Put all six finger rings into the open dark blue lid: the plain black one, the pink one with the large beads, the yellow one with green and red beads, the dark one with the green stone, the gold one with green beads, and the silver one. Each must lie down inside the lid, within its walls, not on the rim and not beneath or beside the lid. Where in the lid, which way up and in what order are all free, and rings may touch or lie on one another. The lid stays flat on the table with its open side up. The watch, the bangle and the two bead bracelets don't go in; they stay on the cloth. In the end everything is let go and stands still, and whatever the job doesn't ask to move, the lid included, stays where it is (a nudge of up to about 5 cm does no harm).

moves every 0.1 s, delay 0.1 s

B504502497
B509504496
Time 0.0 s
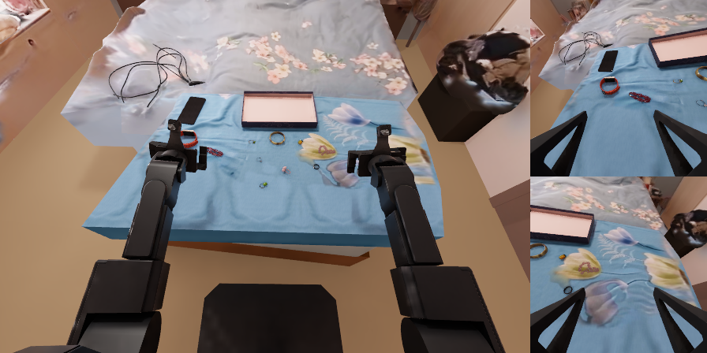C558 R577629350511554583599485497099e581605233 L439627353492553585599516500099e432606235

B513505495
B517507494
B518507494
B519508494
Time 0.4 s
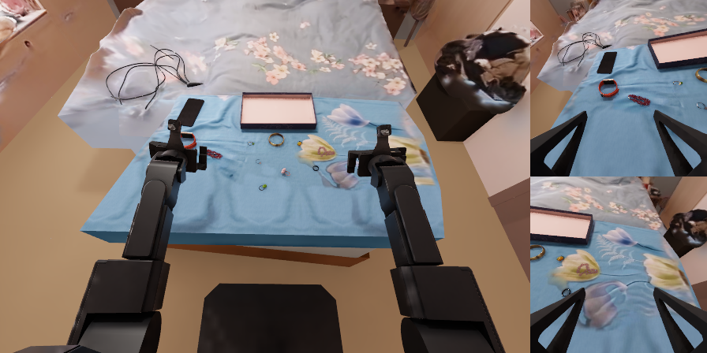C559 R577630348512554583599485496099e579607231 L439629352493553585599516499099e431607234

B518508494
B518508494
B518508494
B518508493
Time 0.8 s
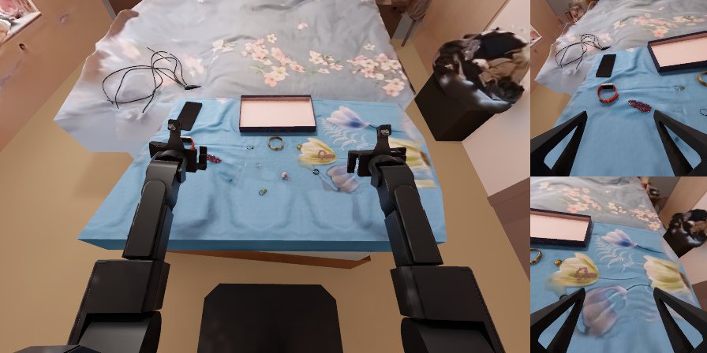C559 R580630352512554583599485496099e583606234 L442628355492553585599516499099e435607237

B519508493
B519508493
B519508494
B519508494
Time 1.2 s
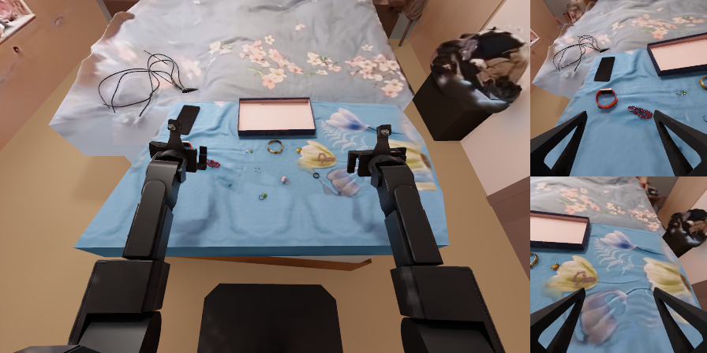C559 R579629350512554583599485496099e582606233 L441628354492553585599516499099e433606236

B518508494
B518508494
B518508494
B518508494
